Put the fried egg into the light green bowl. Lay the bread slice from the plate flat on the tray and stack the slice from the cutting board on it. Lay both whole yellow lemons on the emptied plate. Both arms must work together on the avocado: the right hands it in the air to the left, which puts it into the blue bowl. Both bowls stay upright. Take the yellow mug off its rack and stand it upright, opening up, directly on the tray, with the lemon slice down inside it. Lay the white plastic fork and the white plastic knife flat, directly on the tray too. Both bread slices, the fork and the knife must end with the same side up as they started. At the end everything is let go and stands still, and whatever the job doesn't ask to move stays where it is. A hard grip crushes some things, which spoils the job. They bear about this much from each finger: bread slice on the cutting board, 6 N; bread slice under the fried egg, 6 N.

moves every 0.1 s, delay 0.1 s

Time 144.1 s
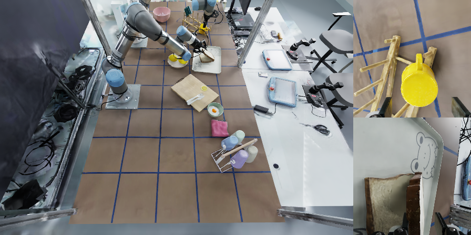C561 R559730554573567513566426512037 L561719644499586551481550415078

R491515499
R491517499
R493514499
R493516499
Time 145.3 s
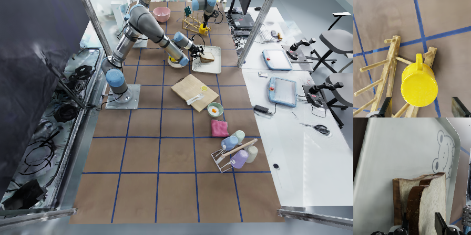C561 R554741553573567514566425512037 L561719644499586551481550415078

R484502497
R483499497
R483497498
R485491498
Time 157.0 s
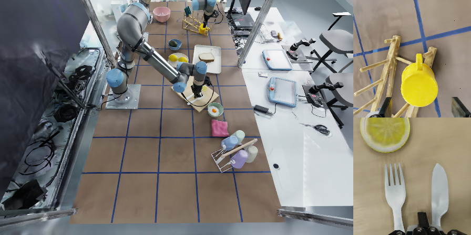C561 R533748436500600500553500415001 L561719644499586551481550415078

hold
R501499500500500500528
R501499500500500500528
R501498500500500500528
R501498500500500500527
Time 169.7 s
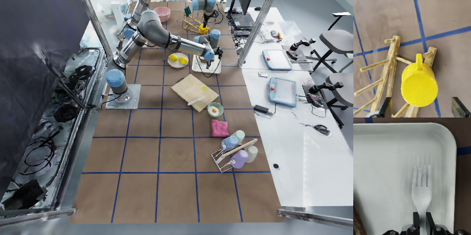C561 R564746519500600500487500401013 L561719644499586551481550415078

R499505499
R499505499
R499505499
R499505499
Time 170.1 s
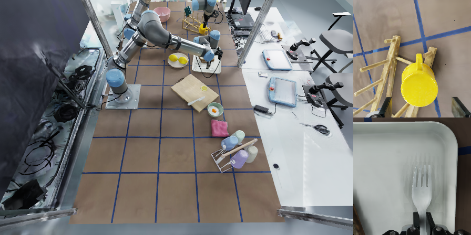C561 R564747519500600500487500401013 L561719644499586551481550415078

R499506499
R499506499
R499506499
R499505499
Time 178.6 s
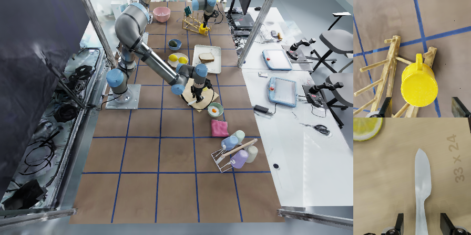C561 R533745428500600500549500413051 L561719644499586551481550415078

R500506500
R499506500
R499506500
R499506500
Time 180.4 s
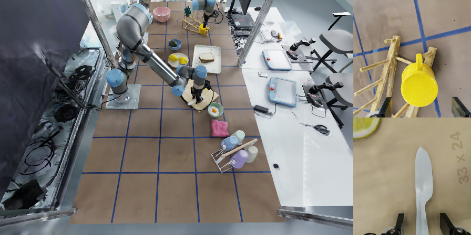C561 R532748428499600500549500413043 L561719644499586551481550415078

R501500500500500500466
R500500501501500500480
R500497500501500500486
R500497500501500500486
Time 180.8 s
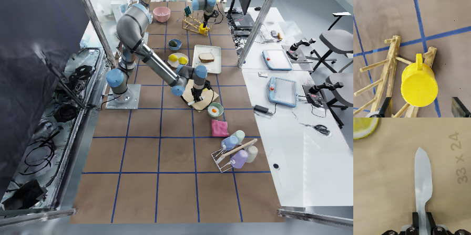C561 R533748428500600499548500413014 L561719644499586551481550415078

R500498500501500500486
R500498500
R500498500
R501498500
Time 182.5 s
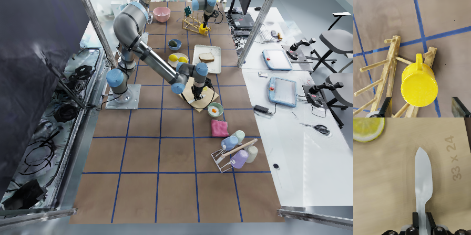C561 R532742428499600500548501413014 L561719644499586551481550415078

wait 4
R502498502
R508498509500502500490
R516498520500504500490
R527498535500508500490
R536499551500511500490
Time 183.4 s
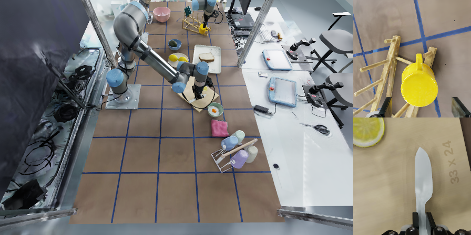C561 R534741428500600500548500412014 L561719644499586551481550415078

R544499566500514500490
R549499582500517501490
R552500597500519501490
R551501610500521501490
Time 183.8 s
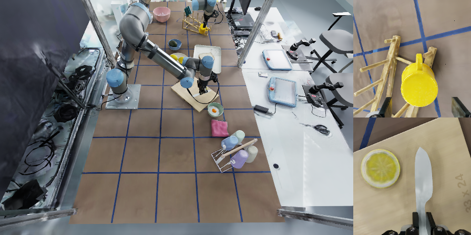C561 R544740444500600500537500407014 L561719644499586551481550415078

R548501622500522501490
R535502597500517501490
R530503603500518501490
R524503608500518500490
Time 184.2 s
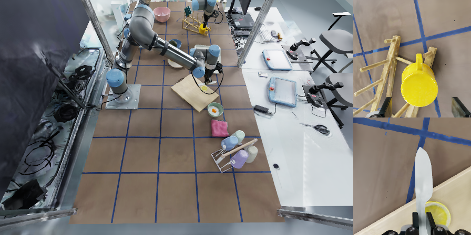C561 R556740470500600501521501402014 L561719644499586551481550415078

R520504619499520500490
R515505626499520500490
R508506626499520500490
R502506618500518500490
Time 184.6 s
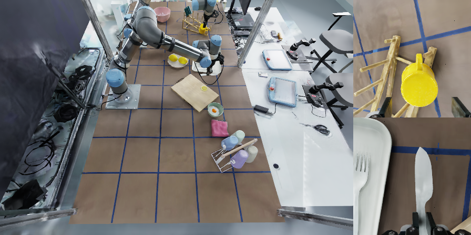C561 R561740496500600500506500400014 L561719644499586551481550415078

R497506605500516500490
R494506586500513501490
R494505564500509501490
R495505541500506501490
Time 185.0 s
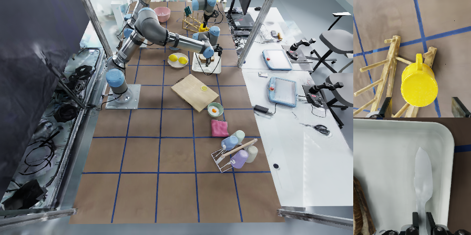C561 R561740522500600500492500400014 L561719644499586551481550415078

R496504524500503501490
R497504513
R498503507
R498503504
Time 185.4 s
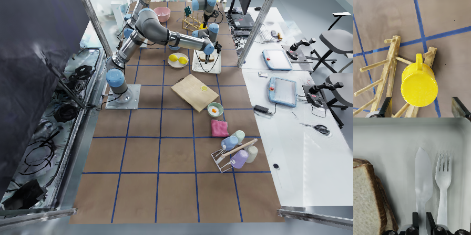C561 R560741529500600500488500401014 L561719644499586551481550415078

R498503502
R498503502
R498504501
R498504501
R498504501
R498504501
R498504501
R498504501
R499503501
R499502501
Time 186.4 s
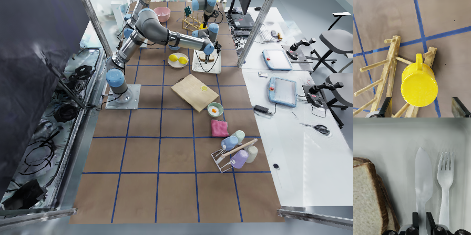C561 R560741530500600500488500401014 L561719644499586551481550415078

hold
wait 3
R501503499
R501506499
R501509499
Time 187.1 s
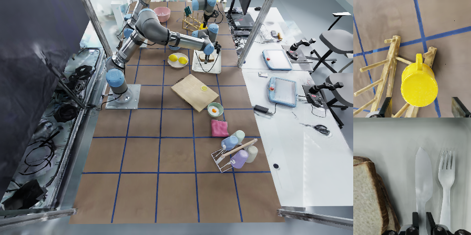C561 R560742530499600500488500401014 L561719644499586551481550415078

R501510499
R500511499
R500510499
R500510499
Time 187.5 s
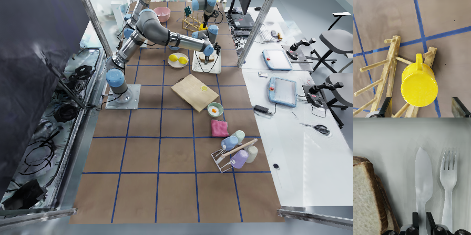C561 R560744530499600500488500401014 L561719644499586551481550415078

R501509499
R501508499
R501507499
R501506499
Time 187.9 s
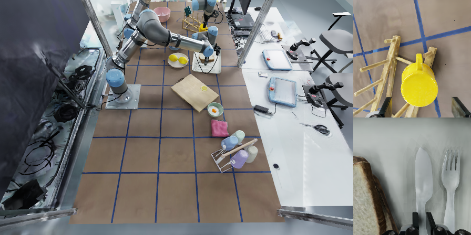C561 R560746530499600500488500401014 L561719644499586551481550415078

R500505499
R500504499
R500504499
R501504499
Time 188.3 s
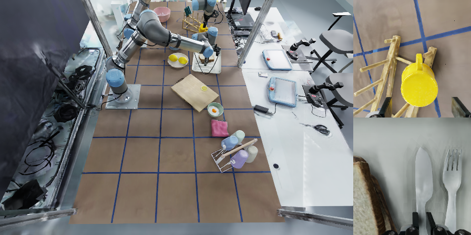C561 R560747530499600500488500401014 L561719644499586551481550415078

R501504499
R501504499
R501504499
R501504499
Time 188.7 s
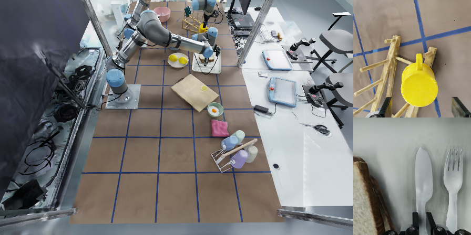C561 R560749530499600500488500401014 L561719644499586551481550415078

R500504499
R500504499
R500504499
R501505499
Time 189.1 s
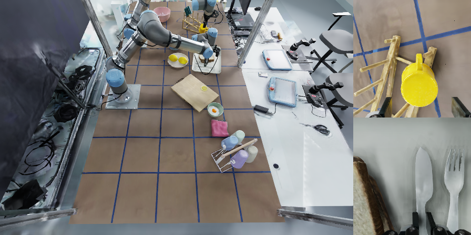C561 R560749530499600500488500401014 L561719644499586551481550415078

R501504499
R501503499
hold
hold
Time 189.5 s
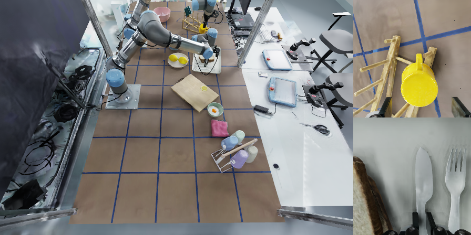C561 R560750530499600500488500401014 L561719644499586551481550415078

hold
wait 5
R500499500500500500514
R500498500500500500511
R500492500500500500511
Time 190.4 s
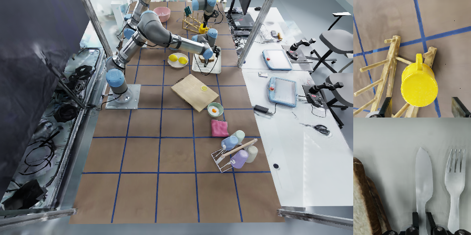C561 R560751530499600500488500401014 L561719644499586551481550415078

R500486500500500500511
R500480500
R501474501
R501476501
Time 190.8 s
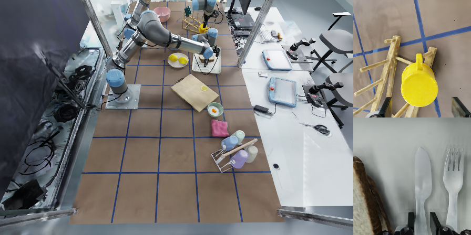C561 R560749530499600500488500401025 L561719644499586551481550415078

R501481501
R501486501
R501491501
R501493501
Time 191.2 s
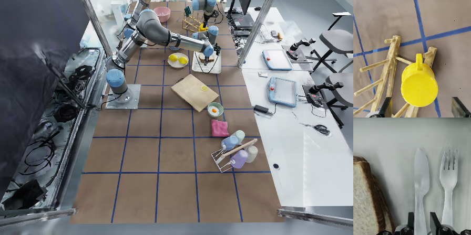C561 R560745530499600500488500401025 L561719644499586551481550415078

R501495501
R501497501
R501498501
hold
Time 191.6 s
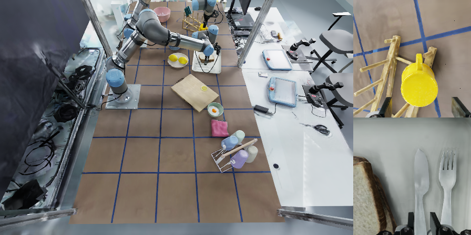C561 R560744530499600500488500401025 L561719644499586551481550415078

hold
hold
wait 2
L499505503500501500510
L497510506500502500510
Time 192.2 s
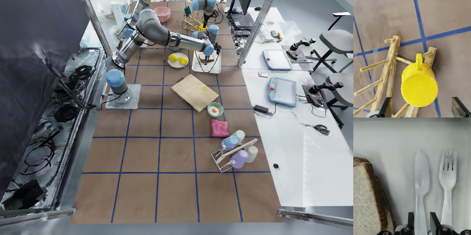C561 R560744530499600500488500401025 L561719644499586551481550415078

L495515509500503500510
L495514509500502500510
L496515510500502500506
L498515510
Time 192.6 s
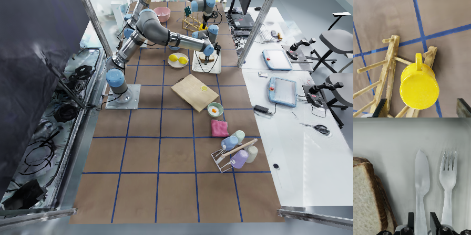C561 R560744530499600500488500401025 L560722646500586551479550416088

L499516510
L499517510
L499517509
L499516508
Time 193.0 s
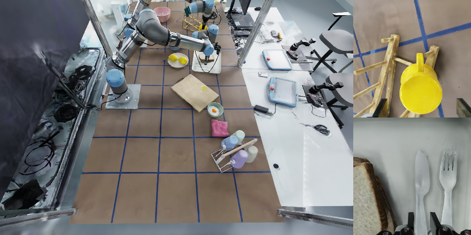C561 R560743530500600500488500401025 L560725648500586551479550416088

L500514507
L500513507
L500512506
L500511506
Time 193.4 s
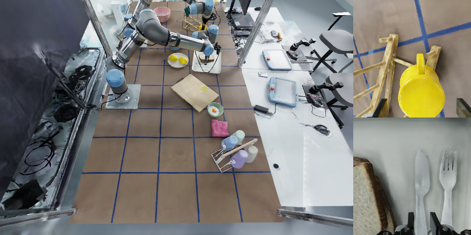C561 R560744530499600500488500401025 L560728650500586551479550416088

L499510505
L499510505
L499509504
L500508504
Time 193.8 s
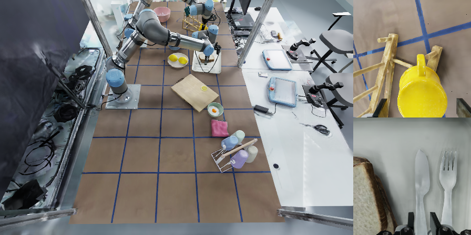C561 R560744530499600500488500401025 L560730651500586551479550416088

L500508504
L500507503
L500507503
L499506502
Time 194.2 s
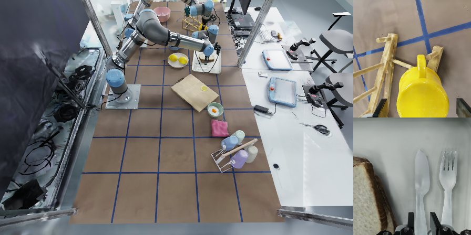C561 R560744530499600500488500401025 L560731652500586551479550416088

L499505502
L499505502
L500505502
L500505502
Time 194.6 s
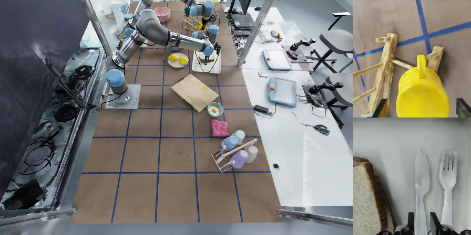C561 R560744530499600500488500401025 L560732653500586551479550416088

L500505503
L500505503
L499505503
L499506502
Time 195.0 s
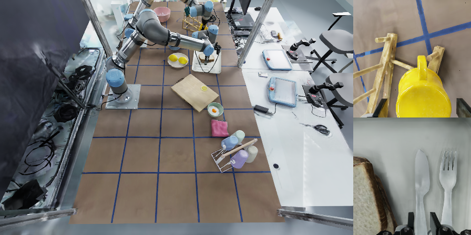C561 R560744530499600500488500401025 L560733653500586551479550416088

L499506502
L499505502
L500504501
L500503501
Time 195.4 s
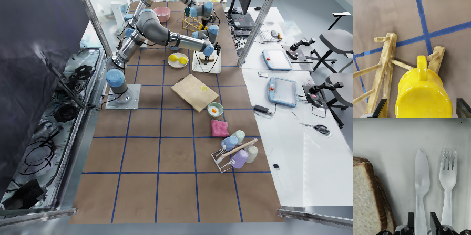C561 R560744530499600500488500401025 L560734654500586551479550416088

L500503501
L500502501
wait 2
L500501500500500500460
L500501500500500500460
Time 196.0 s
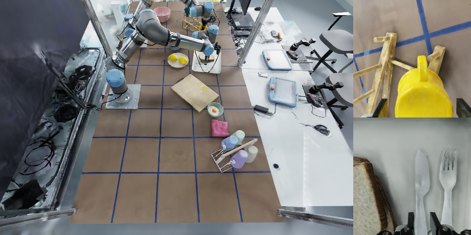C561 R560744530499600500488500401025 L560734654500586551479550416088

L500501500500500500460
hold
L500501500500500500460
L500501500500500500460
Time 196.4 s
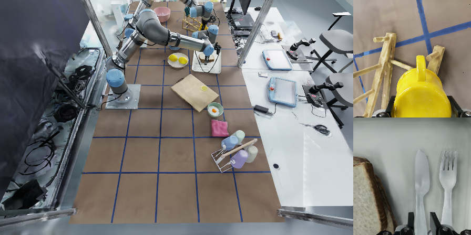C561 R560744530499600500488500401025 L560734654500586551479550416067

L500501500500500500460
L500501500500500500460
L499495500
L499489500
L499483500
L499477500
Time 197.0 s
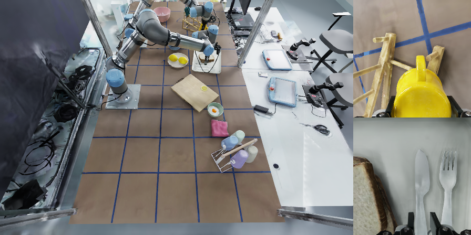C561 R560744530499600500488500401025 L560734654500586551479550416067

L501472500
L501471500
L501476500
L501476500
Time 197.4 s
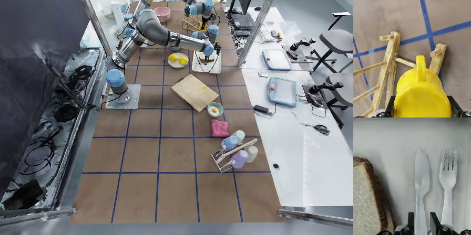C561 R560744530499600500488500401025 L559729654500586551479549416067

L501475500
L501474500
L501472500
L500471500
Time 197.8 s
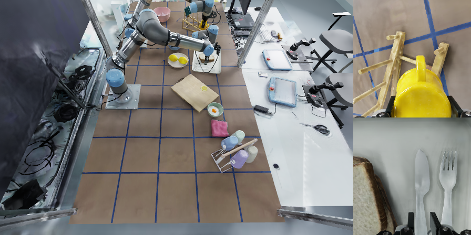C561 R560744530499600500488500401025 L560725654500586551479549416067

L500471500
L500476500
L500476500
L501475500
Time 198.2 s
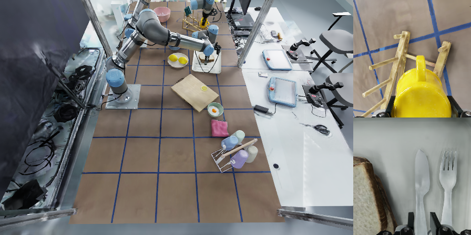C561 R560744530499600500488500401025 L560719654500586551479549416067

L501474500
L501472500
L500471500
L500471500
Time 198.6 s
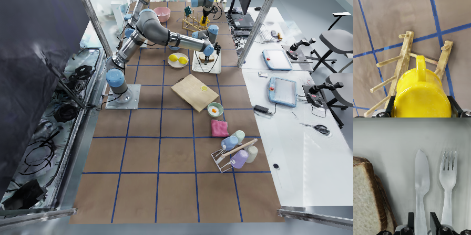C561 R560744530499600500488500401025 L560714654500586551479549416067

L500476500
L500482500
L500488500
L500491500
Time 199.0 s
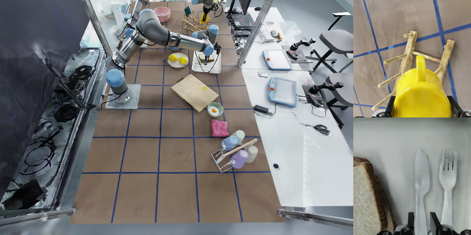C561 R560744530499600500488500401025 L560709654500586551479549416067

L500493500
L500495500
L500496500
L500497500
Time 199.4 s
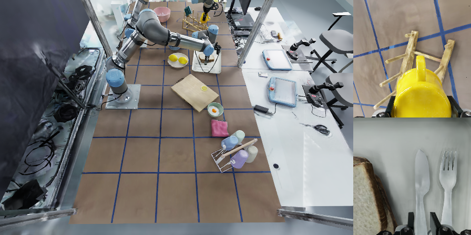C561 R560744530499600500488500401025 L560708654500586551479549416067

L501498500
L501498500
L501498500
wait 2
L499500499
L495502499498501503490
L490504498496503507490
L483507497493504512490
L476508496489506517490
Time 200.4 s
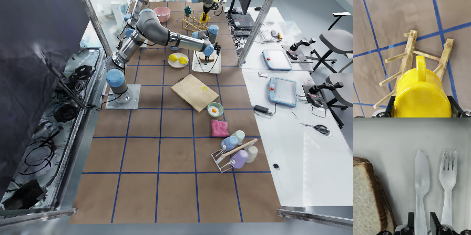C561 R560744530499600500488500401025 L559708654499587550477548415067

L469508494485508522490
L460508491482509526490
L452506488478510529490
L445502484474510531490
